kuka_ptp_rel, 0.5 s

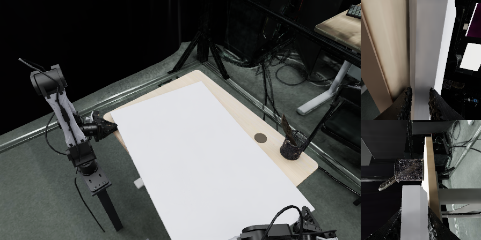R joints -33 161 90 73 -71 91, 536 -384 22, 79 62 -1, -1 -1 -100, 23. L joints 81 115 25 -6 69 2, 188 381 18, 92 -19 -34, 35 -1 94, 21. Camera -49 -412 953, 40 52 -75, 79 -61 0

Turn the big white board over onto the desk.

R: PTP_REL {A1 -0.57, A2 -6.99, A3 -2.11, A4 2.97, A5 -0.15, A6 2.49}
R: GRIP(0.0)
L: PTP_REL {A1 -2.00, A2 -0.53, A3 -1.53, A4 7.05, A5 0.00, A6 -6.13}
L: GRIP(20.1)
